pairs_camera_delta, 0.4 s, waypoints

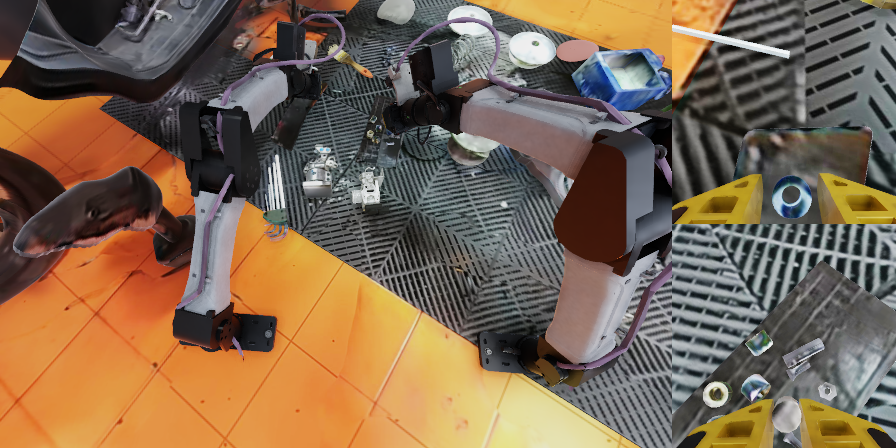R 144 -273 609, -26 -32 91, 90 -43 10, 12. L -79 -405 704, 16 -43 89, 98 18 -9, 28. Camera 565, -3 -31 -95

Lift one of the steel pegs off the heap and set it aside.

R: position x=+21 y=-42 z=-16 rotation rx=+0.4 ry=-0.2 rz=+0.2 grip=-12 | L: position x=-6 y=-4 z=-74 rotation rx=+2.5 ry=+0.7 rz=-0.3 grip=-1
